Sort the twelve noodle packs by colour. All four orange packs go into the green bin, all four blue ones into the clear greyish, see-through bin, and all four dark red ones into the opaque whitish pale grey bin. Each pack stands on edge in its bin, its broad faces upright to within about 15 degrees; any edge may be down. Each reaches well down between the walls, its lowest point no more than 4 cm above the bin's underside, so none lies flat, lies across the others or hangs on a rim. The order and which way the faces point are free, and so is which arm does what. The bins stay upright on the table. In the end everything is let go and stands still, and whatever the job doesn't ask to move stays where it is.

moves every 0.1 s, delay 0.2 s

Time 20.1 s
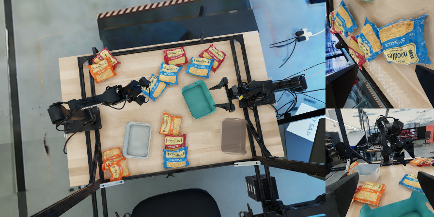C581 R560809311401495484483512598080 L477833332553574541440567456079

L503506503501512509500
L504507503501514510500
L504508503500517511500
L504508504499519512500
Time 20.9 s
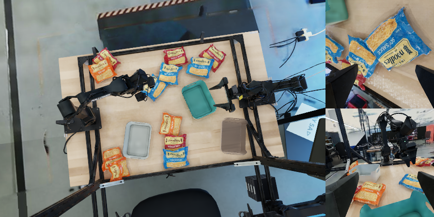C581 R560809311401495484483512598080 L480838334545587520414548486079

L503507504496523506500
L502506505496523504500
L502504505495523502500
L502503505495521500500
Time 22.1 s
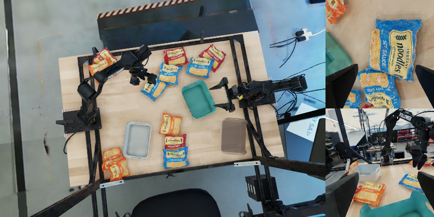C581 R560809311401495484483512598080 L482841340541586471426550546079

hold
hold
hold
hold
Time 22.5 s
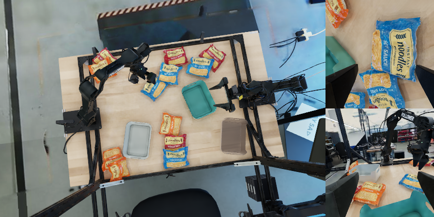C581 R560809311401495484483512598080 L482841340542585467430553548079

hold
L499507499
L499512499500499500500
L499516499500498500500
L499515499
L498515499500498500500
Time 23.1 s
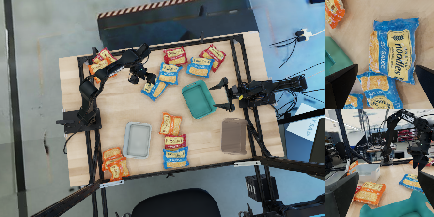C581 R560809311401495484483512598080 L482844340542585467430553547079

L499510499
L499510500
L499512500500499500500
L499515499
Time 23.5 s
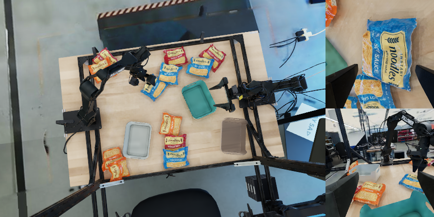C581 R560809311401495484483512598080 L481849340543585468429553546079

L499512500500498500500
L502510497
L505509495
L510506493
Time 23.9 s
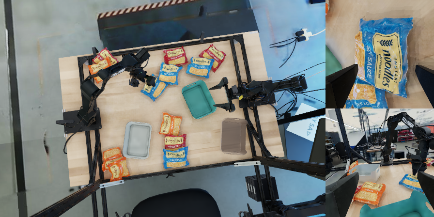C581 R560809311401495484483512598080 L481854340543585469428553545079

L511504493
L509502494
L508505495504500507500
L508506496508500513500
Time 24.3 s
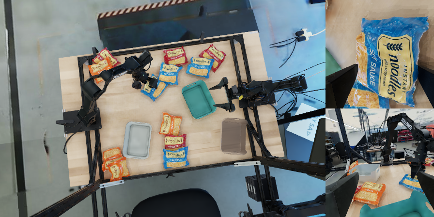C581 R560809311401495484483512598080 L485856337543585469428553545079

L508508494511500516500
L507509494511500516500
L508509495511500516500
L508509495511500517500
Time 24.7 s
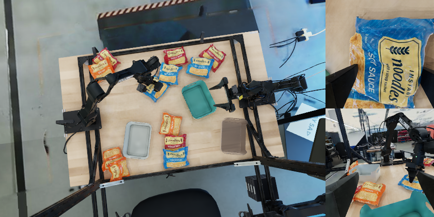C581 R560809311401495484483512598080 L488858335528594479421535550079

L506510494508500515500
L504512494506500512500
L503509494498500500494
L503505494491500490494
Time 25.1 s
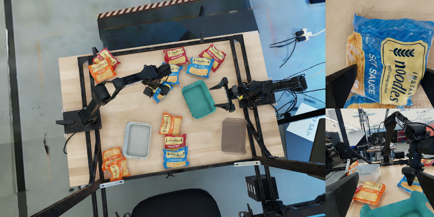C581 R560809311401495484483512598080 L493857334512599493417514554079

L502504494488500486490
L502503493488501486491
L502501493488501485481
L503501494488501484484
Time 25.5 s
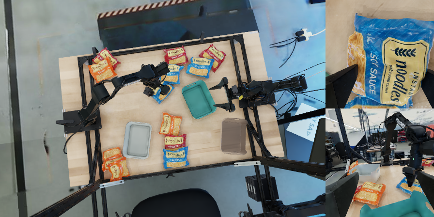C581 R560809311401495484483512598080 L494859333525596484419529551075

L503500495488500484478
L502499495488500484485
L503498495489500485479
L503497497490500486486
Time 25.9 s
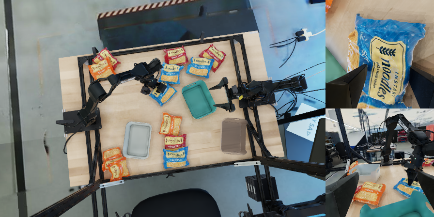C581 R560809311401495484483512598080 L495858331544584469428554544050

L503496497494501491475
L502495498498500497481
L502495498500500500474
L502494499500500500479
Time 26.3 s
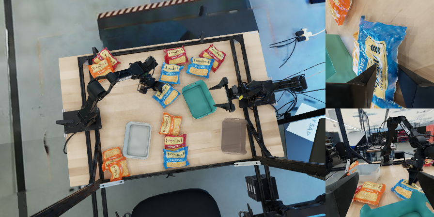C581 R560809311401495484483512598080 L496857330557572461438569537024

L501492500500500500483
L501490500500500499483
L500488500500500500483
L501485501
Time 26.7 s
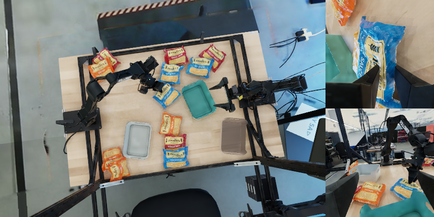C581 R560809311401495484483512598080 L497855329556573461438569537018

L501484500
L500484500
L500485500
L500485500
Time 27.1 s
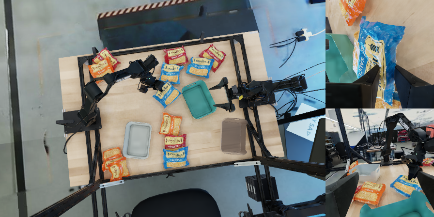C581 R560809311401495484483512598080 L497849329556573461437568538018

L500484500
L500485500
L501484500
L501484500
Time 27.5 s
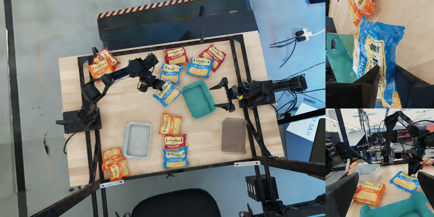C581 R560809311401495484483512598080 L497844329556573461437568537018

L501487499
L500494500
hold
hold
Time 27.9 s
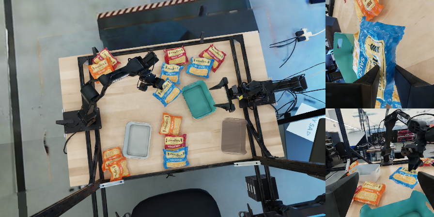C581 R560809311401495484483512598080 L497839329556573461438568538018

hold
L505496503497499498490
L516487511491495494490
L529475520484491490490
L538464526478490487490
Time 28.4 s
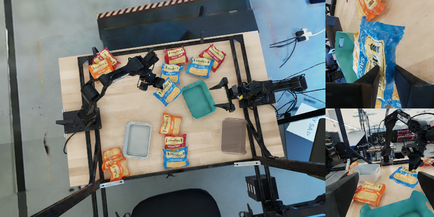C581 R560809311401495484483512598080 L499837330558571460438571535018

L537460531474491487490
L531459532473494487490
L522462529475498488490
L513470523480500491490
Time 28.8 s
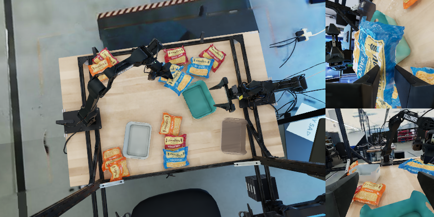C581 R560809311401495484483512598080 L513824342574546451449586502018

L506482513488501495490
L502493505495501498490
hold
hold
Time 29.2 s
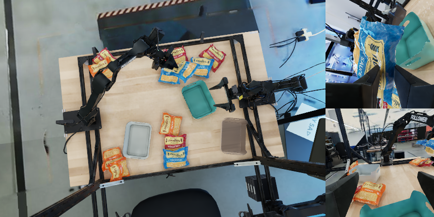C581 R560809311401495484483512598080 L518814350579525444458589480018

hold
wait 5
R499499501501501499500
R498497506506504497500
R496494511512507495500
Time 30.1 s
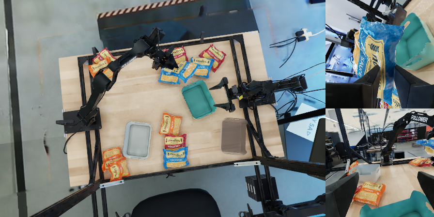C581 R560809310401495484483512598080 L518814350579524444459589480017

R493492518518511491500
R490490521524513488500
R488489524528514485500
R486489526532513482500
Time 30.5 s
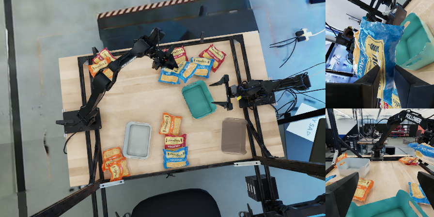C581 R558807315400507495494494600080 L518814350579524444459589480017

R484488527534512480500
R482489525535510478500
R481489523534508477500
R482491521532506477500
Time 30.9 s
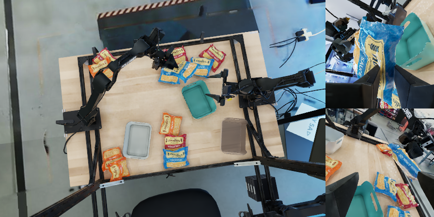C581 R552803326406528520504451587080 L518814350579524444459589480017

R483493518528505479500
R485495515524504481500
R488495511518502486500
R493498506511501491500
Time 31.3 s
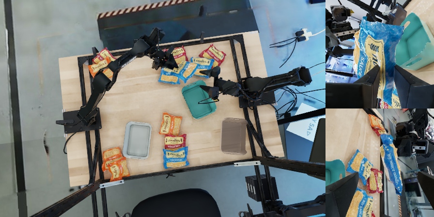C581 R544802334420543542488420559080 L518814350579524444459589480017

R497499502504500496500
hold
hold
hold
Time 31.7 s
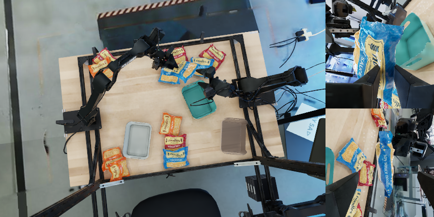C581 R542801336425546549480415548080 L518814350579524444459589480017

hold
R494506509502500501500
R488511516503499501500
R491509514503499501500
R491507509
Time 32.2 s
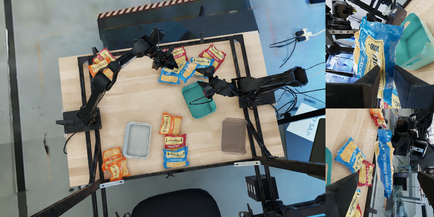C581 R541803338425544550481414547080 L518814350579524444459589480017

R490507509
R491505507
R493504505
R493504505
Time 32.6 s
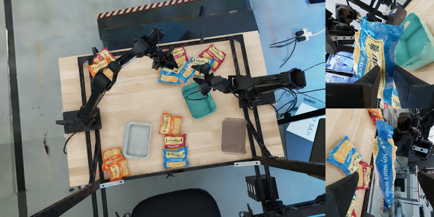C581 R537806342424543549481413546080 L518814350579524444459589480017

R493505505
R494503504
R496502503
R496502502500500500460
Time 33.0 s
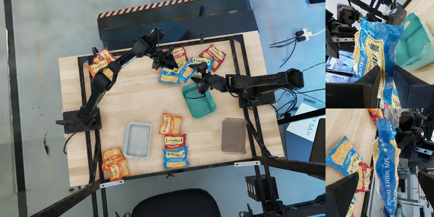C581 R534808344424543549481413546080 L518814350579524444459589480017

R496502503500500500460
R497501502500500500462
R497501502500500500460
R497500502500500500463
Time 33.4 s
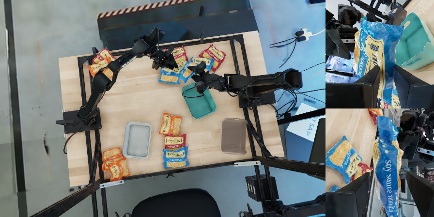C581 R532809345425543549481413546043 L518814350579524444459589480017

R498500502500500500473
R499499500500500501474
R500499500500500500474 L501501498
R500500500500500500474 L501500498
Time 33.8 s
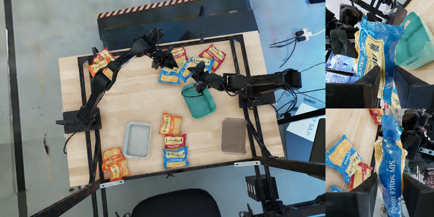C581 R532809346425544549480413546026 L518814351579524444459589480017

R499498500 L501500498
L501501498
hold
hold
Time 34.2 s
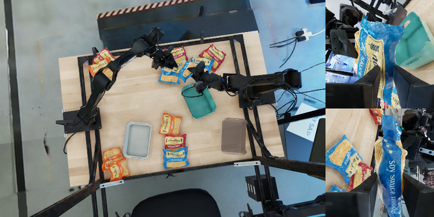C581 R532809346425544549480413546026 L518814351579524444459589480017

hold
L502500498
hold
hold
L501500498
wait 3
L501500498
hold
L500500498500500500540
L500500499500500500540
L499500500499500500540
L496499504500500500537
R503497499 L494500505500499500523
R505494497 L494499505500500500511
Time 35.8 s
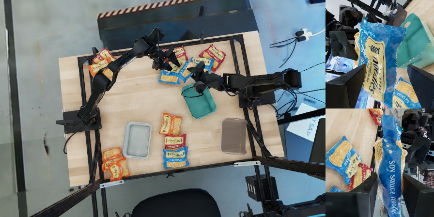C581 R531809346425544549480413546026 L518813350579524444459589480063

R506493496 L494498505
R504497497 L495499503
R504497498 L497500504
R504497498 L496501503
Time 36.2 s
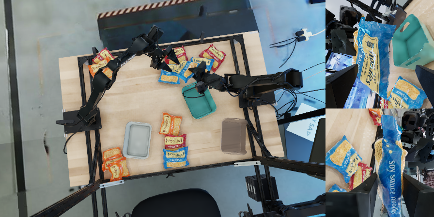C581 R533807345425544549480413546026 L516813352579524443459589480079

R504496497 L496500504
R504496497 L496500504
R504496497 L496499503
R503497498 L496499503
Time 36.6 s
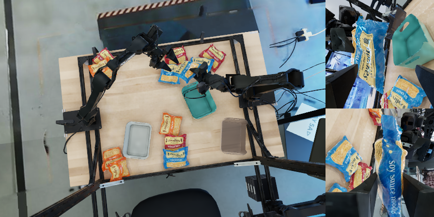C581 R535806344425544549480413546026 L515813352579524443459589480079

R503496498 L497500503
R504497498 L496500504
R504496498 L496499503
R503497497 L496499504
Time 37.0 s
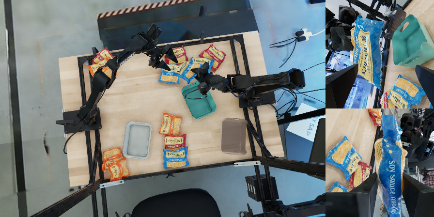C581 R536805343425543549480413546026 L514812353579524443459589480079

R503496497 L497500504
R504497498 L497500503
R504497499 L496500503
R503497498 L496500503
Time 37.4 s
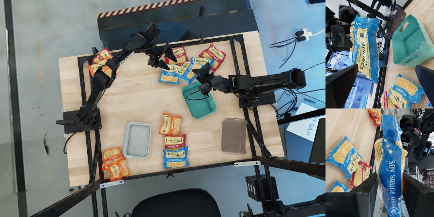C581 R537803342425543549480413546026 L513812354579524443459589480079

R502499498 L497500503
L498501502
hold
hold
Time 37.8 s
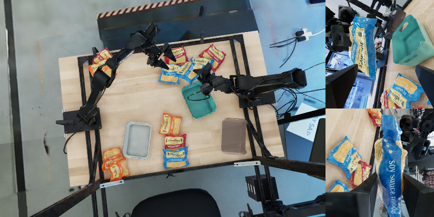C581 R538802341425543549480413546026 L512812354579524443459589480079

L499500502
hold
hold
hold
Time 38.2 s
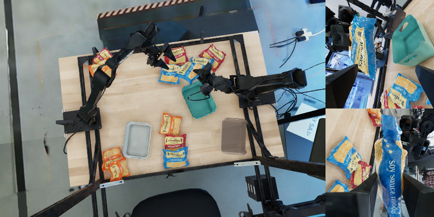C581 R538802341425543549480413546026 L512812355579524443459589480079

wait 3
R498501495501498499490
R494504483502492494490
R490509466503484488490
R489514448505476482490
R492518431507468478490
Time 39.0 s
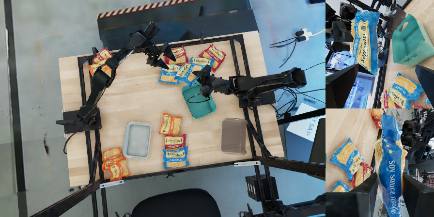C581 R537803337424546545473414543026 L512812355579524443459589480079

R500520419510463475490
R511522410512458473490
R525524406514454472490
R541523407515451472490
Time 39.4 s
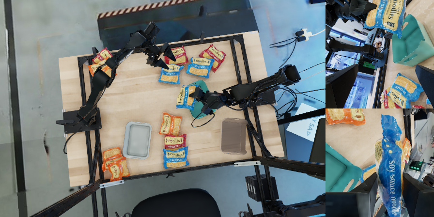C581 R536811308427567516434426512026 L512812355579524443459589480079

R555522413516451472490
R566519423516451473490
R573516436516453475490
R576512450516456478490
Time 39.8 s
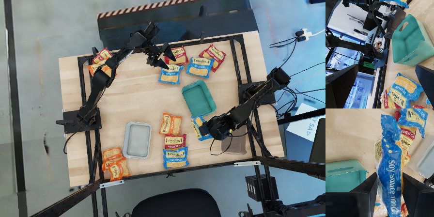C581 R554819273457590492424459449026 L512812355579524443459589480079

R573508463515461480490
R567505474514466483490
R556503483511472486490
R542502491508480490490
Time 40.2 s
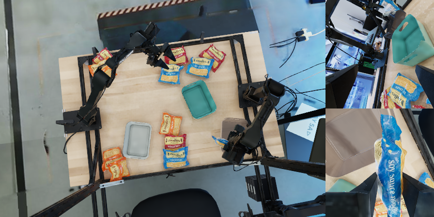C581 R584823254490599497460493409026 L512812355579524443459589480079

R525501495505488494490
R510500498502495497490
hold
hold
